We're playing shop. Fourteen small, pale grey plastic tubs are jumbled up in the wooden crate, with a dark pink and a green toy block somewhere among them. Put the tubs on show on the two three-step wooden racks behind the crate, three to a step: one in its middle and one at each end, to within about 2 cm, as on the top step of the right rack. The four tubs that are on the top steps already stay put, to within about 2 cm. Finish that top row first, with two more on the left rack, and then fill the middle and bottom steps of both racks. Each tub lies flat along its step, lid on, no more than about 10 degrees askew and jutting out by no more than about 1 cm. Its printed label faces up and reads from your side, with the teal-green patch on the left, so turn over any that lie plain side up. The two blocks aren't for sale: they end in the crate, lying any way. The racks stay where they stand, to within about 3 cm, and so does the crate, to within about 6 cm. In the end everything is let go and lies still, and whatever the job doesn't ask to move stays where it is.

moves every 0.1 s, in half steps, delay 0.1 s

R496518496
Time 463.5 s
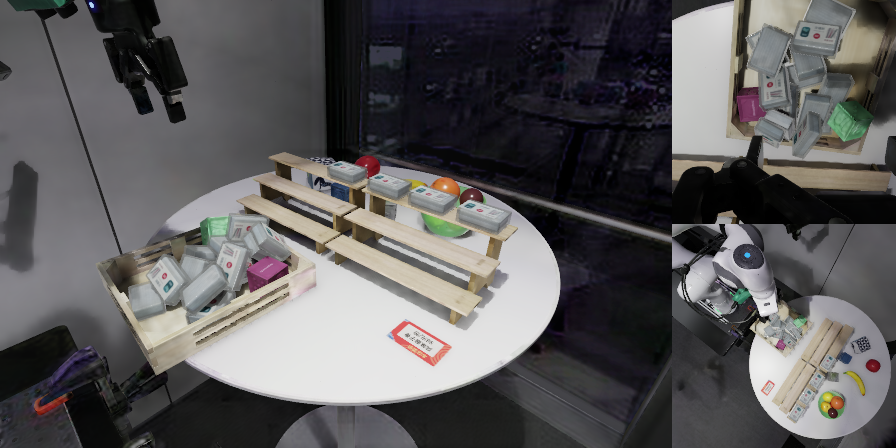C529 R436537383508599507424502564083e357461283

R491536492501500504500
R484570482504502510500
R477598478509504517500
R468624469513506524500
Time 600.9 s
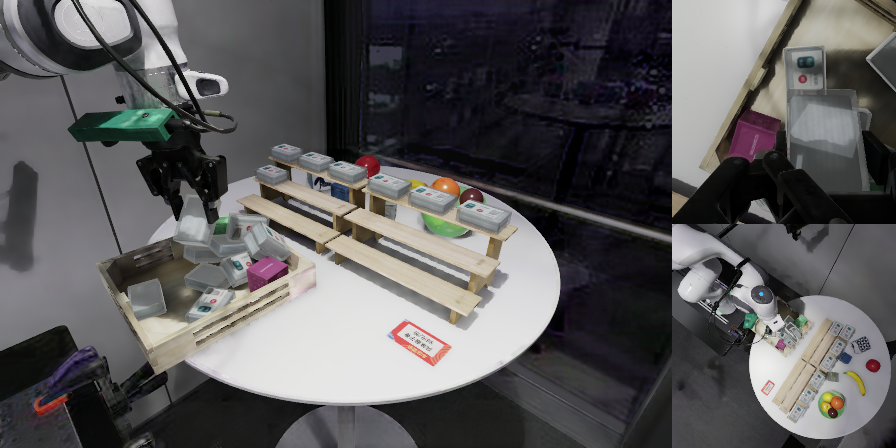C529 R446573374509599495405510528052e371457294

R629522441455450492490
R622526445452450495490
R615528450450450497490
R607534453450454500490
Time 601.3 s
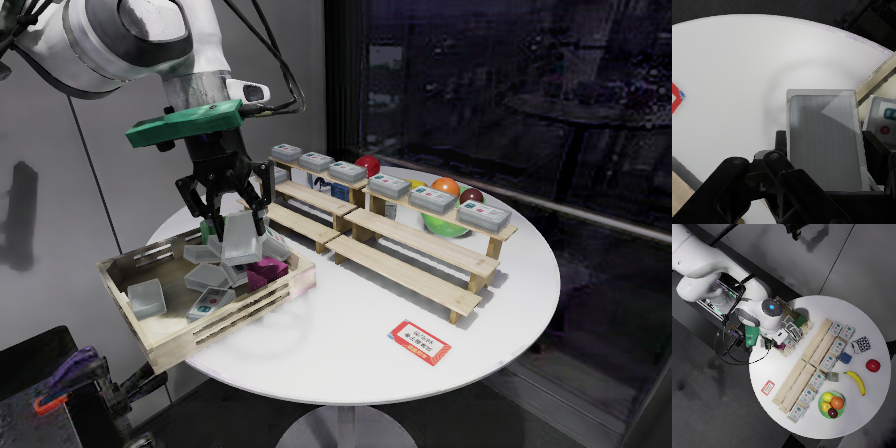C529 R466575364520595476402521503052e379456304

R600538457452456501490
R588546460453458502490
R583554463453462505490
R572562466458466506490
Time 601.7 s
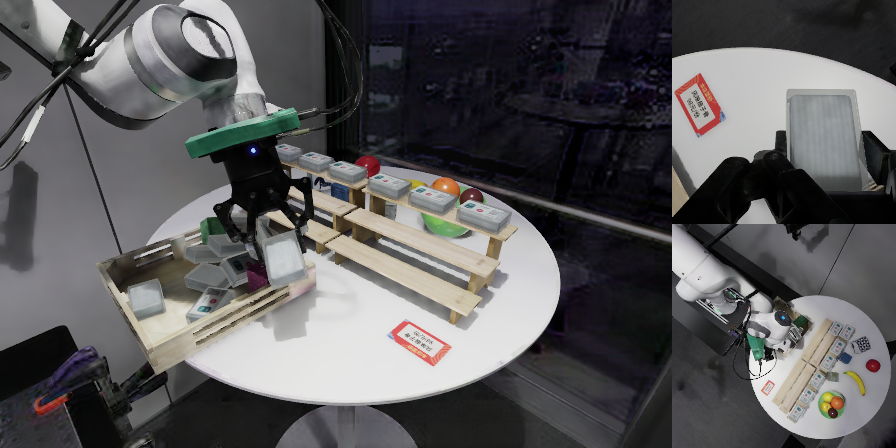C529 R481580357530586459405522477052e390458313

R565566471459468508490
R555572475463472509490
R546572478465476511490
R538572481469478509490
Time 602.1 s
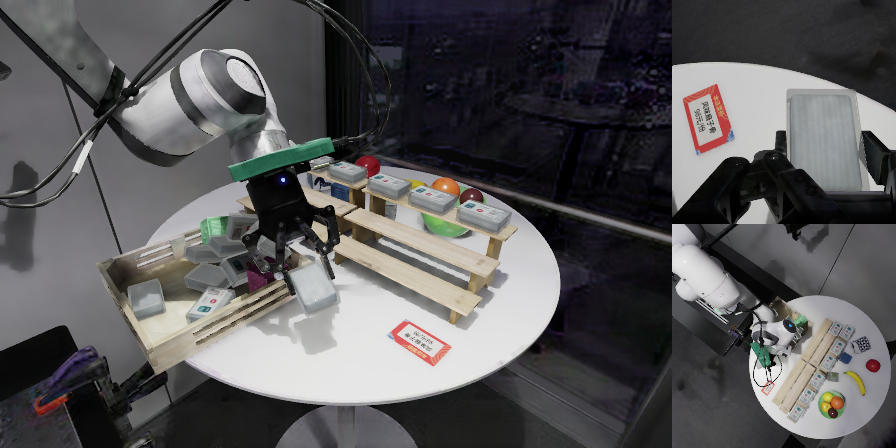C529 R491591352537576446410514459052e402463323

R532572484472480509490
R527568487476484508490
R520564488479488507490
R515558493483490506490
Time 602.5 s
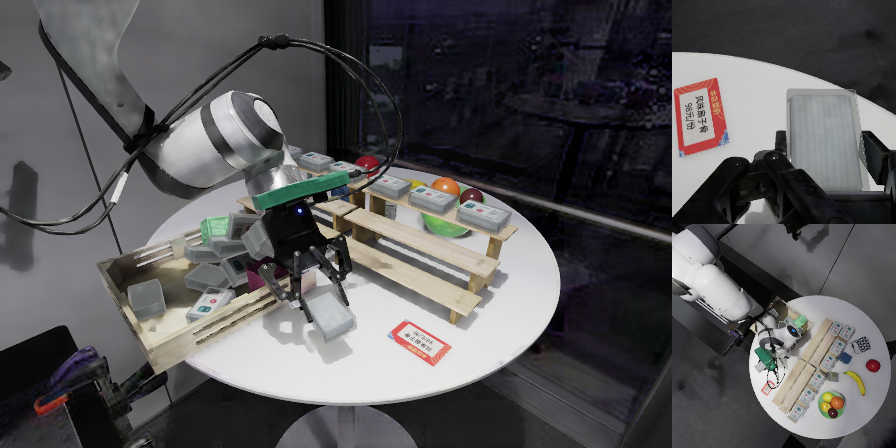C529 R496601350539570441413507451052e411469329

R511554494485492505490
R507546496489494503490
R503540497493496502490
R500532497
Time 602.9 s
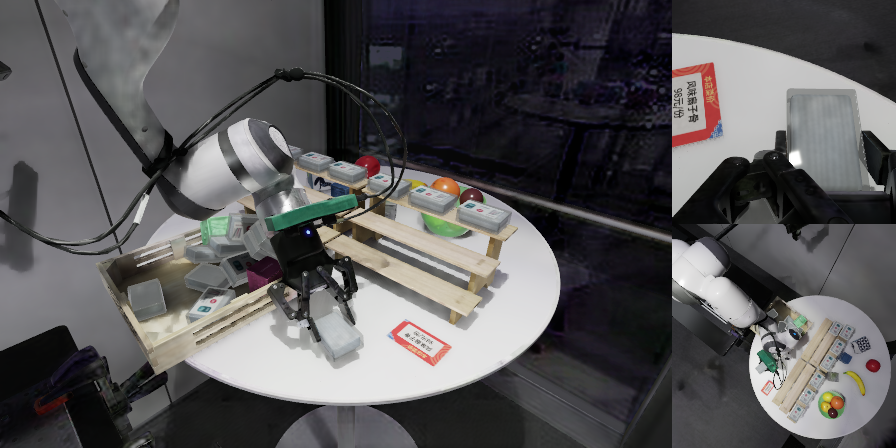C529 R498608349539568438414503449052e416473333

R497524500
R497516500
R496508501
R496504501
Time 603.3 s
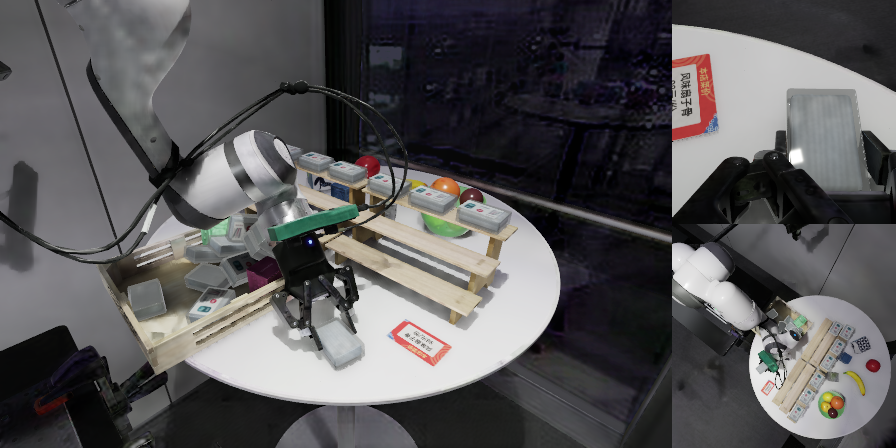C529 R498612349539567437414502449052e418475335

R496504501
R496504501
R494506500
R494506500
R494506500
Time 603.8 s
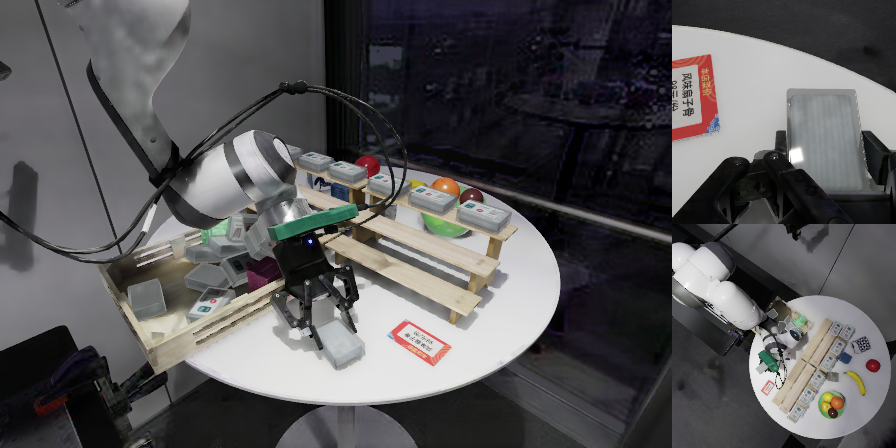C529 R498611349540567437415502448052e417476336

R494506500
R494506500
R494506500
R494506500
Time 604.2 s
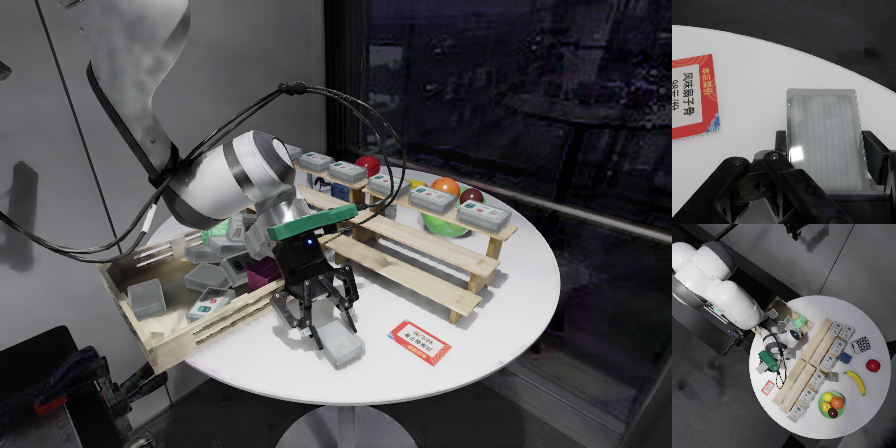C529 R498612349540567437415502448052e417476336

R494506500
R494504500501500501532
R494504500501500501532
R494504500501500501532
R496500496500500500524
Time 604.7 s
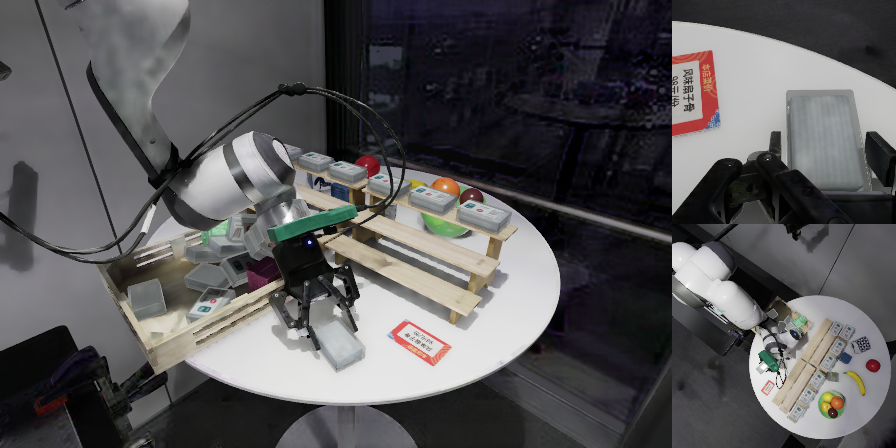C529 R497613350540568438415502447070e417476336

R500494494499502499513
R504490496
R504490496
R504490496
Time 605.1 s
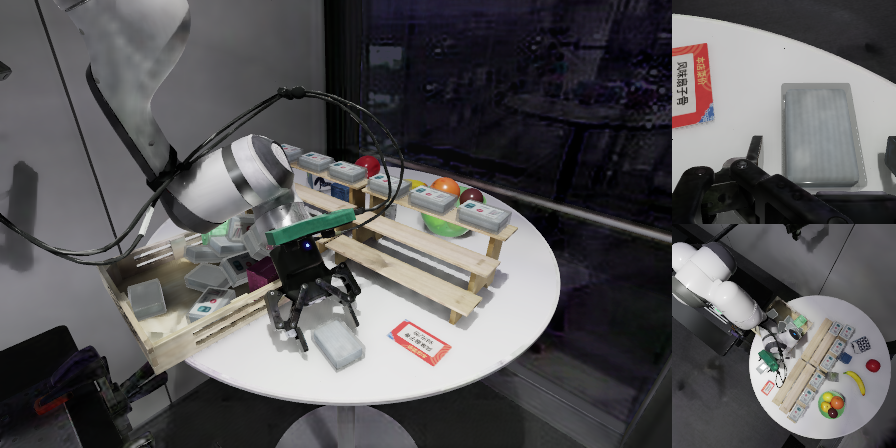C529 R497613349540568438415502447083e417476336

R503490497
R504490499
R504490499
R503490500
R503492500
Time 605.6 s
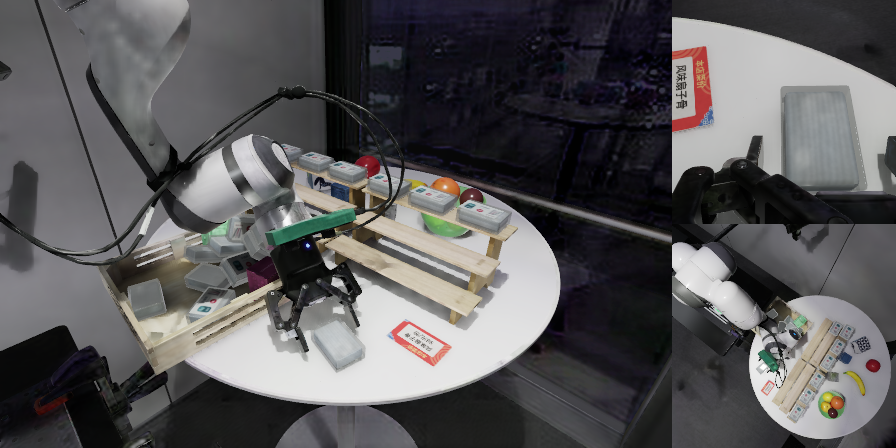C529 R497613349540567438415502448083e417476336

R497474503
R490458504
R487452510504506501500
R482452516509510503500
